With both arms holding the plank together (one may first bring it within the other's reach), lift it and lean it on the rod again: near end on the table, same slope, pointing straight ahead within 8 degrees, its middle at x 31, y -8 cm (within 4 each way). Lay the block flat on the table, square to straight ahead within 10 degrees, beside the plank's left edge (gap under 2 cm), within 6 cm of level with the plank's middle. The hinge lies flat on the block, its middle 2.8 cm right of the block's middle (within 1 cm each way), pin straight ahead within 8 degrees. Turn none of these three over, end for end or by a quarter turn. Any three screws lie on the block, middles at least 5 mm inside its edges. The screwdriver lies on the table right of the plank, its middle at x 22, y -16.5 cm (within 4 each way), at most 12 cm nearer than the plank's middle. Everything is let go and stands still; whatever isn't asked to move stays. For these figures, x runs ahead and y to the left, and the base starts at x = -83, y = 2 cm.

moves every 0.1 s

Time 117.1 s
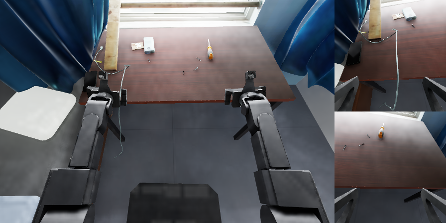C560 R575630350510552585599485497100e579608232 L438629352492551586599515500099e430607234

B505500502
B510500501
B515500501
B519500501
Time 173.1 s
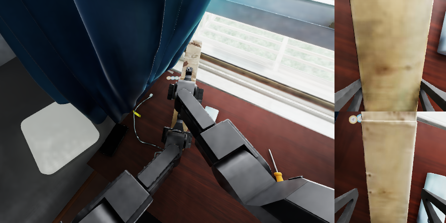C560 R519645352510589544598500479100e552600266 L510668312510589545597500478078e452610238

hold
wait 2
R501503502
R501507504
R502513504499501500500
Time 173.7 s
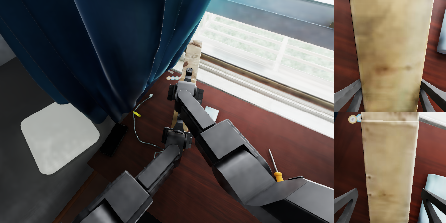C560 R519647353510589545598499479100e552600266 L510668312510589545597500478078e452610238

R503516506
R501513507e502492513
R498511506e502492514 Le495499507
R502505507 Le495498508
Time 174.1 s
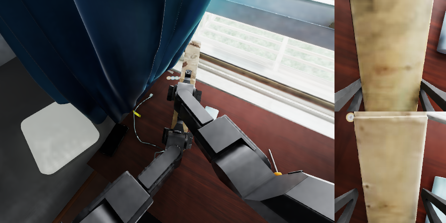C560 R518651355509589544598501478100e551598269 L511668311510589545598500478078e452610238

R505506504
R504505501499500499461 L496499505
R503502501499500500461 L496499504
R502500502500500500475 L498499503
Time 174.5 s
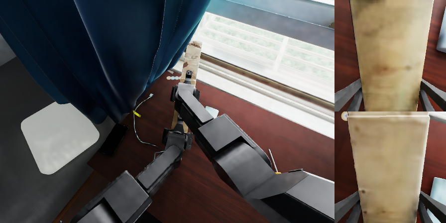C560 R520653355510589544598500478079e551598270 L510668311510589545598500478078e451610239

R501499502500500500483 L500499502
R500499501500500500483 L501499502
R500500502500500500483 L501499502
R501498501 L501498501
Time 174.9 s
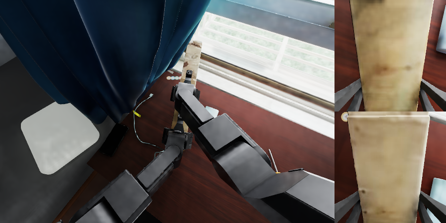C560 R520653356510589544597500478079e552598270 L510668312510589545597500478078e451610239

R500496500 L501496500
R502491500 L502491500
R503488499e512497505 L503486500
R505480500e516497505 L506481500
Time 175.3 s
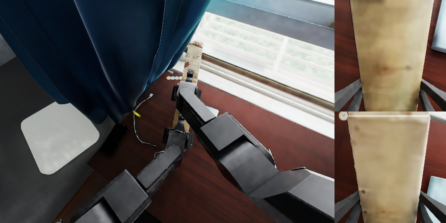C560 R521651355510590541597500477079e554597271 L512665310511590543597499477078e450610240

R504477500 L508477500e499499506
R504476500503499500490 L507478500e499499506
R507479500 L508480500
R506484499 L507486498
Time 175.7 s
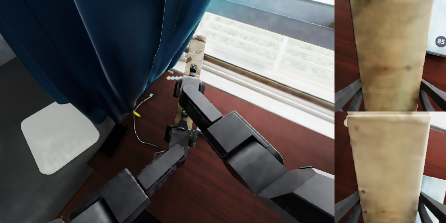C560 R523644354509590542597500478079e559597272 L514658310510589544597500477078e450610242

R504489499 L505490498
R503494500e508498502 L503494498
R502496500e506498502 L503496499
R501497500 L502497499
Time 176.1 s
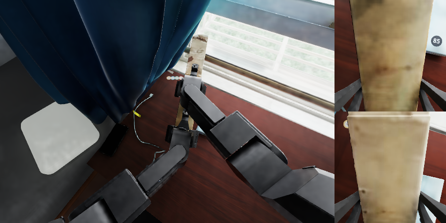C560 R524642354510590542597500477079e561597272 L514657310511589544597500477078e450610242

R500497500 L501497500
R501497501 L501497500
R500497501 L501497500
R501498500 L501498500
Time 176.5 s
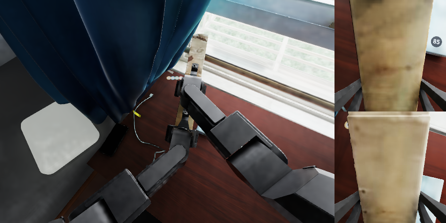C560 R524642354510590543597500477079e561597272 L514657310510589544597500477078e450610242

L502499499
L502499499
hold
B497497496
B493493492
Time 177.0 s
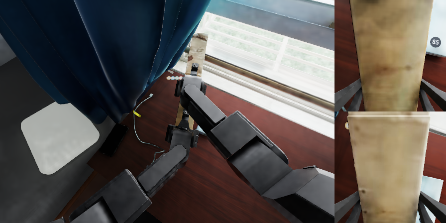C560 R524641354510590543597500478079e562597271 L514656310510589545597500477078e451610241

B490490488
B487487486
B485487485
B485487485
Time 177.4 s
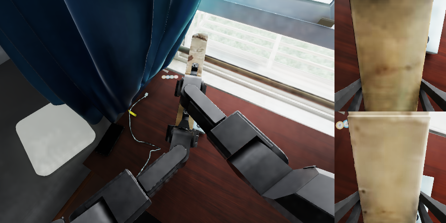C560 R524641354510590543597500478079e561597272 L515656310510589545597500477078e451610241

B484487486
B484487486
B484487486
B484487486
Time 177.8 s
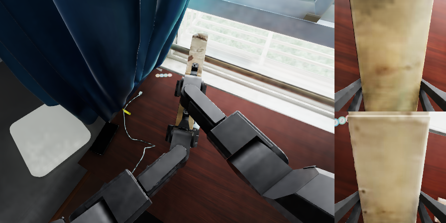C560 R524641354510590543597500478079e561597272 L515656310511589545597500477078e451610241

B485487486
B485487486
B485487486
B485487486
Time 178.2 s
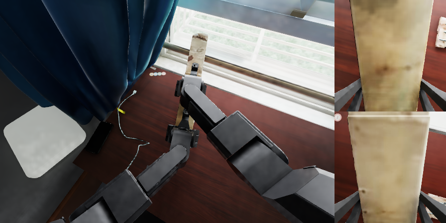C560 R524641354510590543597500478079e561597272 L515656310511589545597500477078e451610241

B485486486
B485486485
B485486486
B484486485
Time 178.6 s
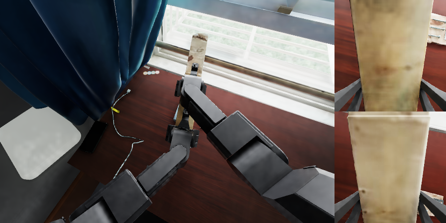C560 R524641354510590543597500478079e561597272 L515656310511589545597500477078e451610241

B484487486
B484487486
B484487486
B485487486
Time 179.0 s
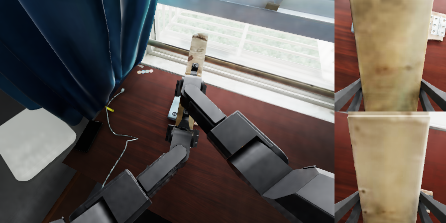C560 R524641354510590543597500478079e561597272 L515656310511589545597500477078e451610241

B485487485
B485487485
B485487485
B485486486
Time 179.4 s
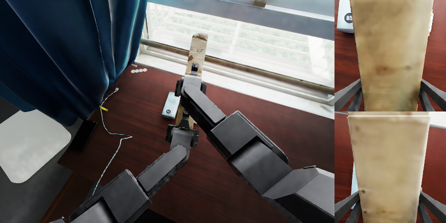C560 R524641354510590543597500478079e561597272 L515656310511589545597500477078e451610241

B485486486
B485486486
B484486486
B484487486
